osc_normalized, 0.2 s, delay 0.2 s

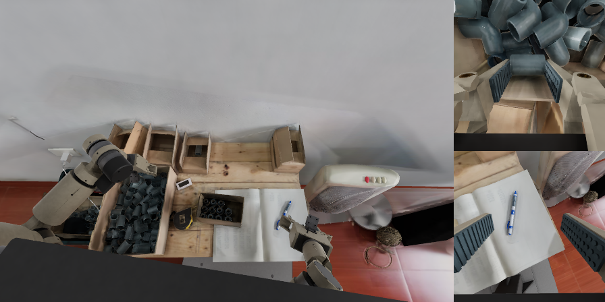R 319 -181 137, 45 -13 -88, -28 -96 0, 76. L 439 374 74, 16 -1 -99, -15 99 -4, 40. Base. Head 8 62. Camera 174 8 831, 47 10 -88, 14 -99 -3

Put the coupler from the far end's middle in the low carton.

[0.000, 0.000, 0.000, 0.000, 0.000, 0.000, -1.00, -0.013, -0.101, 0.183, -0.005, -0.011, -0.006, 0.40, 0.000, 0.000, 0.000, 0.000, 0.000]
